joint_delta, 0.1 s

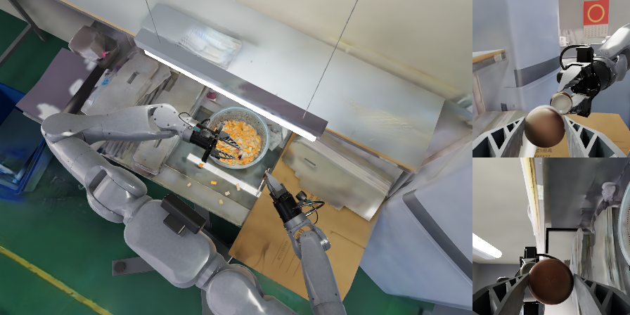R joints 12 -4 -48 -124 146 23 32, 329 -79 301, 36 93 0, 0 0 -100, 33. L joints 79 -11 -61 -127 -63 -6 -33, 324 40 331, 25 -96 -9, -97 -24 -8, 30. Camera 45 -164 1373, 24 18 -95, 62 -79 1

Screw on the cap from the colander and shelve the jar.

R500500500500500500500467 L457413597522547498538470
